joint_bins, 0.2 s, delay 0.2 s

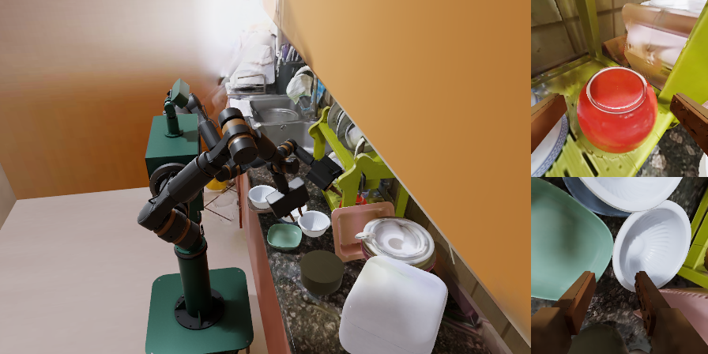R joints 44 85 112 100 -49 22 -55, 423 -197 110, 35 11 -93, 89 27 37, 28. L joints -120 -130 126 -79 14 62 -2, 635 -98 142, 68 -60 -43, -66 -75 -1, 71. Camera 148 -1307 1066, 12 82 -57, 99 -14 0

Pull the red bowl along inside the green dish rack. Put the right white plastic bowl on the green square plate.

117 134 122 123 126 118 131 101 115 126 121 154 126 111 124 253
